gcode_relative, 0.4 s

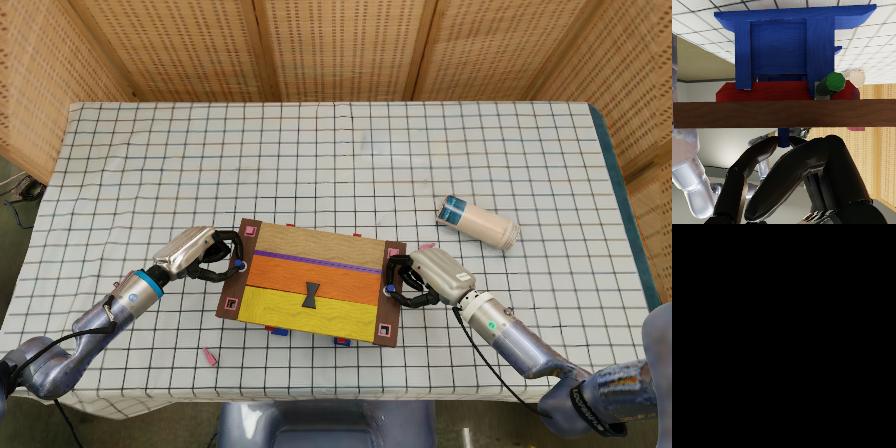R 359 -120 162, -27 90 -35, 96 29 3, 11, tips -19 102 102, -40 114 132, -40 85 90, -52 87 72, -66 87 59. L 402 149 164, -19 -93 -32, 98 -20 1, 10, tips 13 98 104, 38 111 133, 33 85 81, 45 87 64, 61 89 53. Camera 204 -32 850, 37 1 -93, 1 -100 -1

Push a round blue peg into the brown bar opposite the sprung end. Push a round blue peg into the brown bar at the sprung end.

T1 G91 G1 X-0.1 Y-0.1 Z0.2 A0.0 B0.0 C0.0 S23.8
T1 M100 (thumb) -0.7 -0.6 1.8
T1 M100 (index) -0.3 3.3 1.3
T2 G91 G1 X0.2 Y-0.4 Z0.0 A0.0 B-0.2 C-0.1 S22.8
T2 M100 (thumb) 0.6 -0.5 1.6
T2 M100 (index) 0.4 3.0 1.3
